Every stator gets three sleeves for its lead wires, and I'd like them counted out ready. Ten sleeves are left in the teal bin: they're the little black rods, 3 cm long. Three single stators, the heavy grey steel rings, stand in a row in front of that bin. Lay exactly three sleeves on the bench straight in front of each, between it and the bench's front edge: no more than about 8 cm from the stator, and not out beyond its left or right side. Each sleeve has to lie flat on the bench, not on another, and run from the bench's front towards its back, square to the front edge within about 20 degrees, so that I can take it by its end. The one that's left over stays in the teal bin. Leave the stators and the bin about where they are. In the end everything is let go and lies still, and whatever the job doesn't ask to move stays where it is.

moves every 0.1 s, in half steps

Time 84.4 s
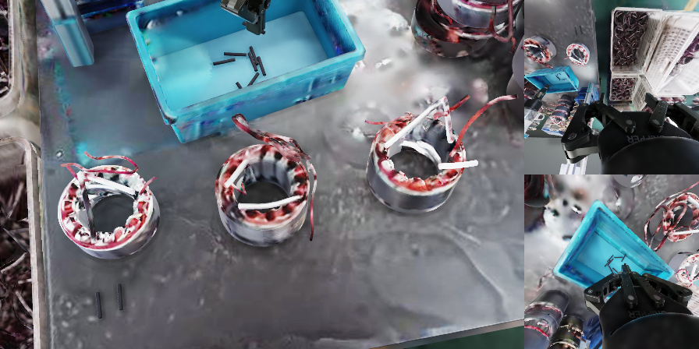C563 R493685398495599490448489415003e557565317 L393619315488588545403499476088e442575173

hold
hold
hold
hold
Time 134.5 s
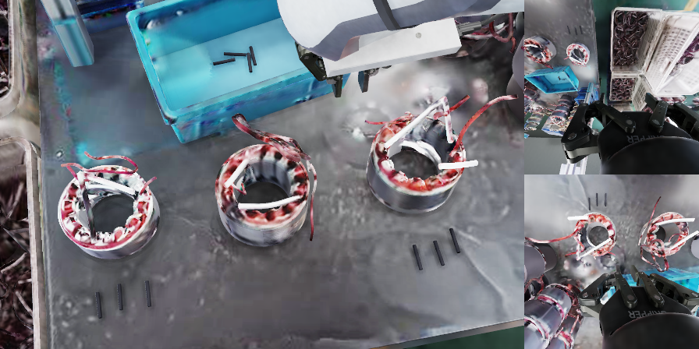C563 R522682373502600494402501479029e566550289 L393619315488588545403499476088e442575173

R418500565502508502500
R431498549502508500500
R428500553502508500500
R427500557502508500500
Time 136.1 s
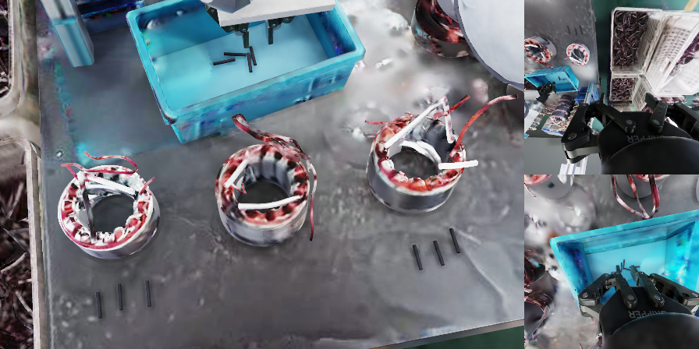C563 R493696402498600498402498481029e549568318 L393619315488588545403499476088e442575173

R472556519503506496500
R476552516503504496500
R481542513503504496500
R484536509503504496500
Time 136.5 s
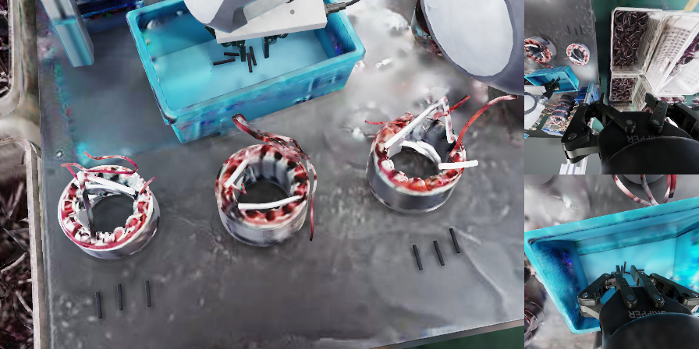C563 R491707404499600498402498482029e546574323 L393619315488588545403499476088e442575173

R486528507503504496500
R487524505505504497500
R489518506505504497500
R489514504505504497500
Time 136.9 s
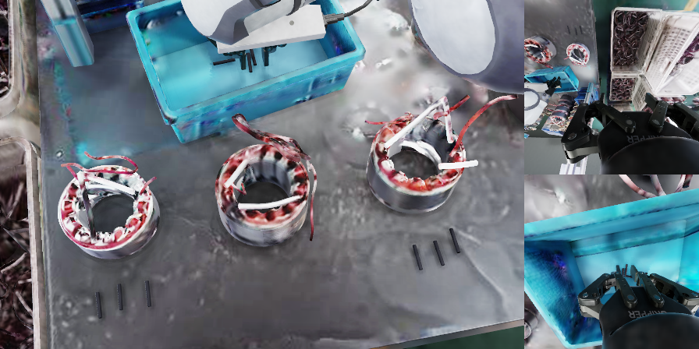C563 R491711404498600498402498481029e545576325 L393619315488588545403499476088e442575173

R489508504503506496500
R489506504503506496500
R489506504503504496500
R489504504505504497500
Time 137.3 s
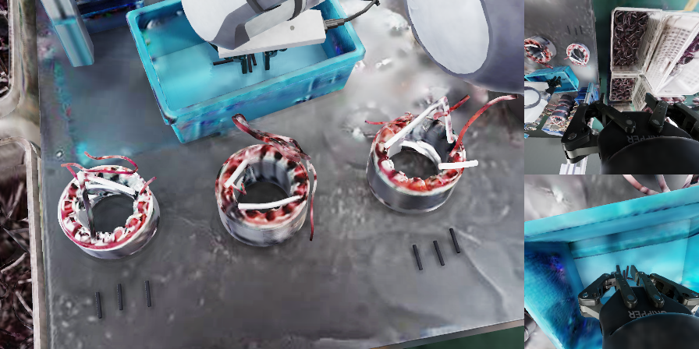C563 R491713403499600498402498482029e545577326 L393619315488588545403499476088e442575173

R489504504505504497500
R489504504505504497500
R489504502503504496500
R489504502503504496500
R489504502503504496500
R489504502503504496500
R489504502503504496500
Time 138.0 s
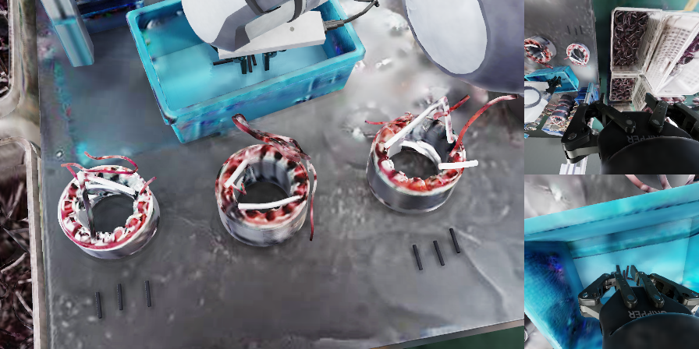C563 R491714404499600498402498482029e544577326 L393619315488588545403499476088e442575173

R489504502503504496500
R489504502
R491504502
R494504501
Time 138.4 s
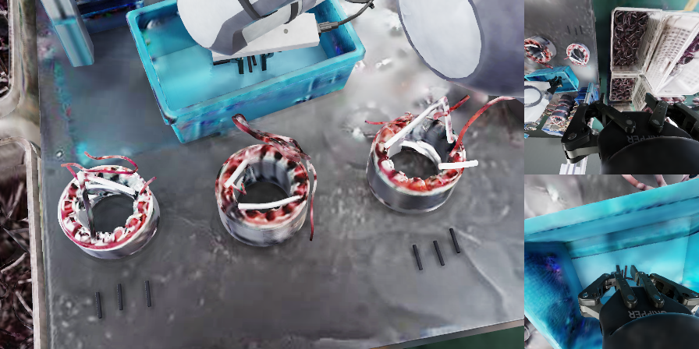C563 R490714404500600500401500483029e544578326 L393619315488588545403499476088e442575173

hold
hold
hold
hold
R502502500500500500471
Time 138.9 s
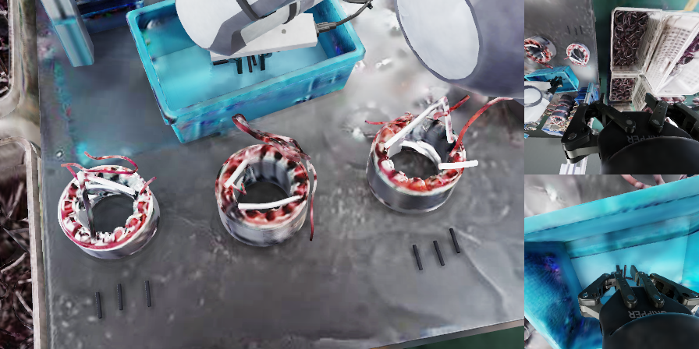C563 R490714404500600500401500483029e543578326 L393619315488588545403499476088e442575173

R502502500500500500471
R502502500500500500472
R506504499498500500488
R508500500498500500491
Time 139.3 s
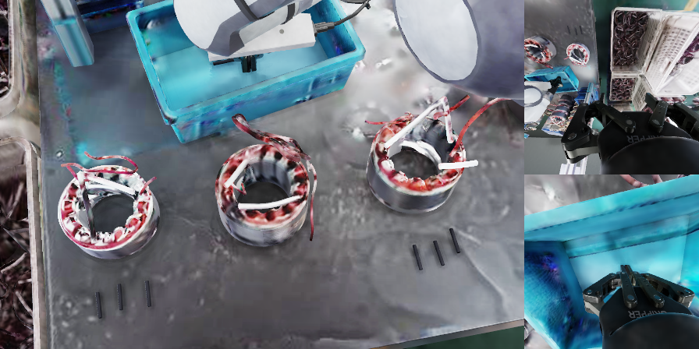C563 R489714404500600500401500483008e543578326 L393619315488588545403499476088e442575173

R508500500498500500491
R509480496498500500491
R509462494
R507424495
R503388496
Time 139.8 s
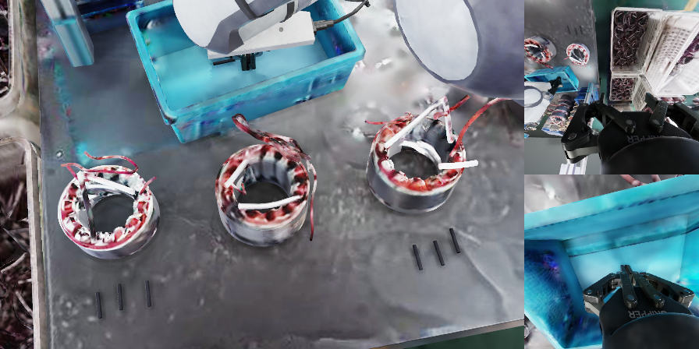C563 R489712405500600500401500483008e543577325 L393619315488588545403499476088e442575173

R501352496
R498332491
R496344489
R495366487
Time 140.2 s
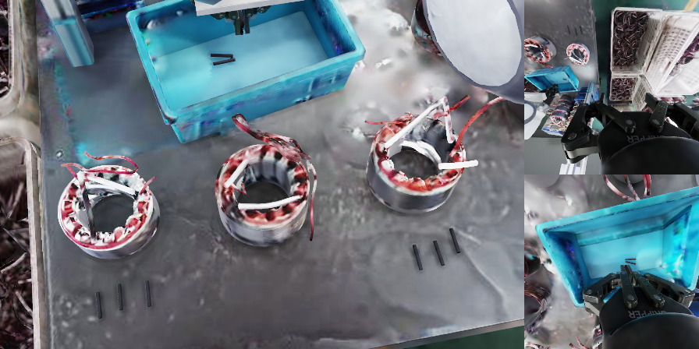C563 R487693407500600501401501483008e546571320 L393619315488588545403499476088e442575173

R497412483
R500448480
R502472478
R504480478
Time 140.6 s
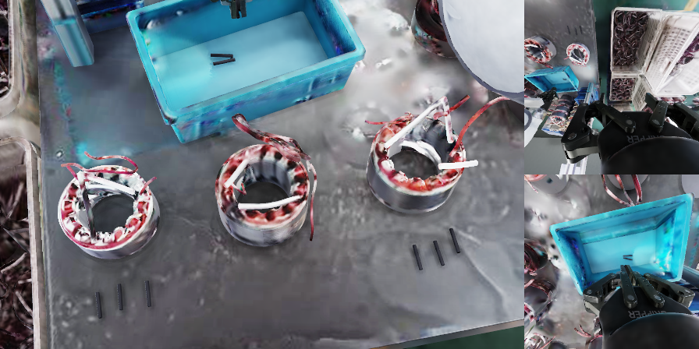C563 R487687408501600502401501483008e547569318 L393619315488588545403499476088e442575173

R504478478
R504478480
R502478482
R501478484
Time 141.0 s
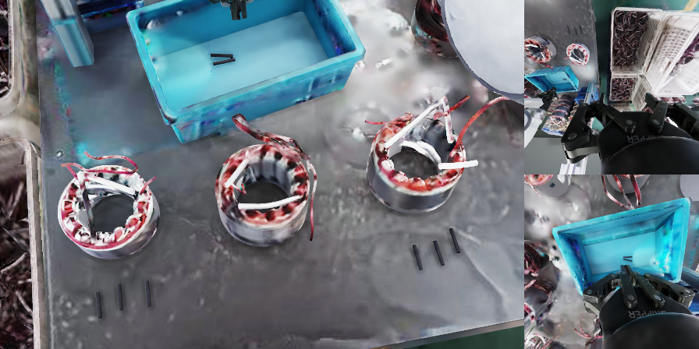C563 R487686407501600500401501483008e547568318 L393619315488588545403499476088e442575173

R502484488
R504492491
R505500493
R505504495
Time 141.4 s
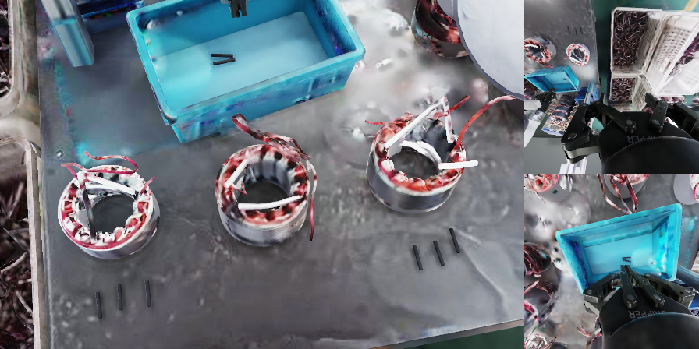C563 R487684405500600499401500484008e548567316 L393619315488588545403499476088e442575173

R500506498
R498504502
R497502504
R497500505
R497500505
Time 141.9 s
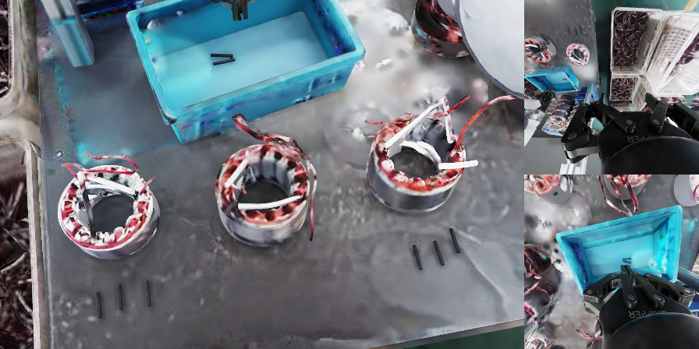C563 R487684404500600499401500484008e549567316 L393619315488588545403499476088e442575173

R497500505
R499502504
hold
hold
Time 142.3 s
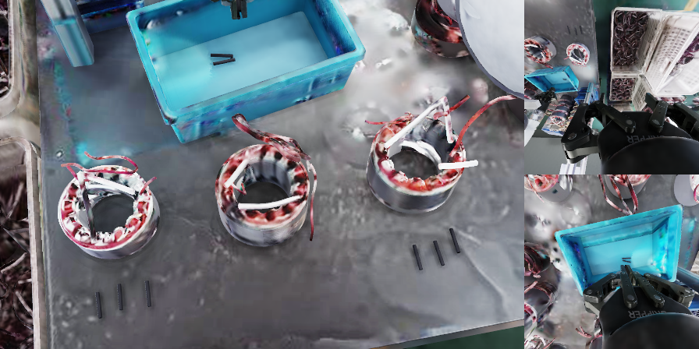C563 R487684405500600499401500483008e549567316 L393619315488588545403499476088e442575173

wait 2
R502494472
R505488444
R505484442
R507482422
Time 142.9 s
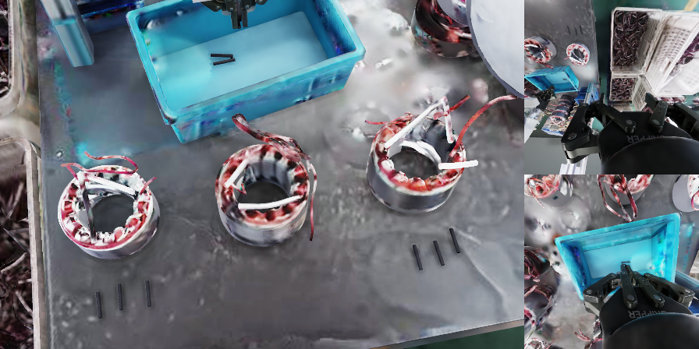C563 R487685401499600499402499482008e549565315 L393619315488588545403499476088e442575173

R510482408
R511486396
R509488416
R511488413502506498492
